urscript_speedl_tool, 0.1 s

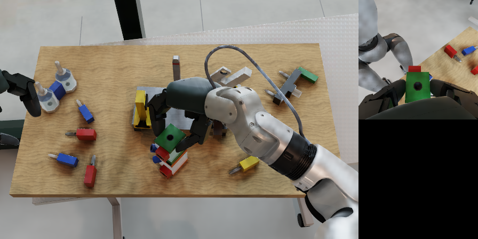R -35 607 278, -46 71 -54, -76 0 64, 32, tips -27 58 124, -25 98 122, -53 37 50. L -257 554 282, 58 74 -34, 37 13 92, 48, tips 22 52 121, 23 107 118, 49 35 46. Camera 803, -3 89 46, 100 3 0

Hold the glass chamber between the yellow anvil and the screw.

speedl(in_tool([0.042, -0.002, -0.040, 0.00, 0.00, 0.00]), a=5) # right
rq_move(255) # right
set_thumb([0.000, 0.000, 0.000]) # right
set_index([0.000, 0.000, 0.000]) # right
set_middle([0.000, 0.000, 0.000]) # right
speedl(in_tool([0.000, 0.000, 0.000, 0.00, 0.00, 0.00]), a=5) # left
rq_move(112) # left
set_thumb([0.000, 0.000, 0.000]) # left
set_index([0.000, 0.000, 0.000]) # left
set_middle([0.000, 0.000, 0.000]) # left
